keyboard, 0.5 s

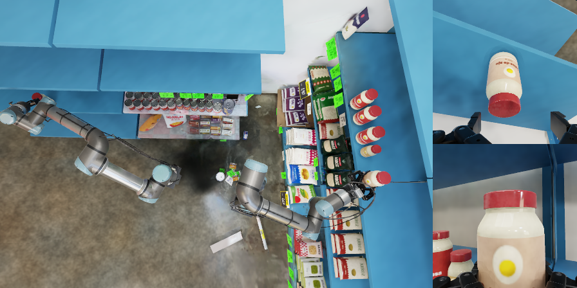R 831 1118 65, 88 0 48, 48 0 -88, 70. L -1142 1468 574, -25 76 60, -92 0 -38, 87. Camera 1656, 5 98 20, 100 -5 0

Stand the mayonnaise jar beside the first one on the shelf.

R> a4 r3 s2 x40 L> s1
